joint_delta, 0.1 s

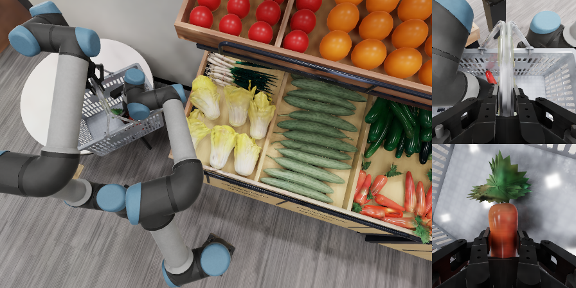R joints -135 -55 67 -96 -66 -39, 335 406 246, -35 21 -91, 92 -10 -38, 32. L joints -159 -90 72 -47 -107 146, 323 440 502, -26 -42 -87, -85 52 1, 18. Camera 94 -199 1331, 29 16 -94, 48 -88 0

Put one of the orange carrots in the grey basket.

R502504504495500503468 L500500500500500500483
